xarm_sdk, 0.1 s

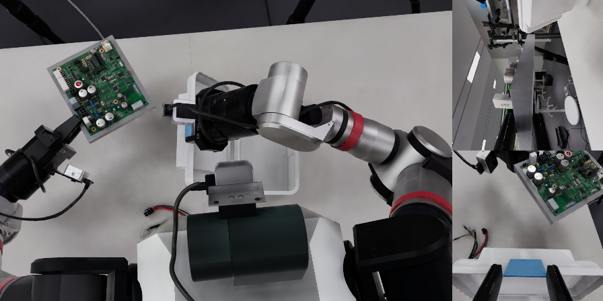R 288 59 264, 7 65 -75, 99 -11 0, 48. L 329 311 211, 64 -77 -1, 0 1 -100, 16. Camera 85 14 1212, 15 -1 -99, -10 -100 0
right.set_servo_cartesian([287.9, 59.0, 264.1, 179.8, -41.1, 83.8])
right.set_gripper_position(463)
left.set_servo_cartesian([329.5, 311.4, 211.1, -90.5, 0.1, -140.2])
left.set_gripper_position(159)

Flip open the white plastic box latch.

right.set_servo_cartesian([287.7, 60.5, 262.6, 180.0, -37.5, 83.7])
right.set_gripper_position(361)
left.set_servo_cartesian([329.6, 311.5, 211.0, -90.6, 0.1, -140.2])
left.set_gripper_position(0)
